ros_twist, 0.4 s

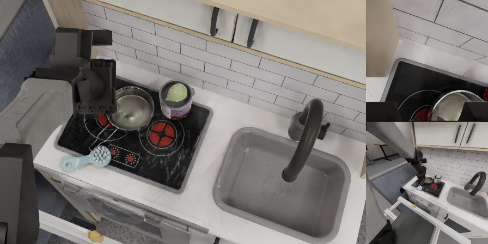R 413 88 26, 50 0 -87, 27 -95 15, 26. Camera 109 -189 842, 37 14 -92, 35 -94 0

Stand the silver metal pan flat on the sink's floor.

twist: {linear: {x: -0.001, y: 0.000, z: -0.001}, angular: {x: 0.00, y: 0.00, z: 0.00}}
gripper: {position: 0.026}
